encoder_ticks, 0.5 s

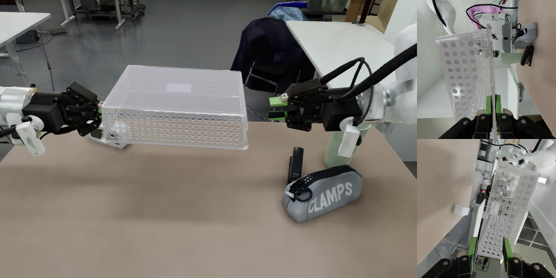R joints 24 -5 -22 -138 87 98 126, 467 -140 240, 2 99 -12, -20 12 97, 35. L joints -85 -18 93 -136 -70 98 -133, 463 221 225, -3 -100 -3, 0 3 -100, 4. Camera -66 7 570, 79 -1 -62, 1 -100 2
2318,1995,1796,481,3041,3167,3483,35,1085,1845,3101,502,1248,3164,536,4

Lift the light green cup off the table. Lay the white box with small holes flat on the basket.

2290,1958,1800,622,2671,3269,3196,35,892,1783,3252,450,1313,3357,614,0
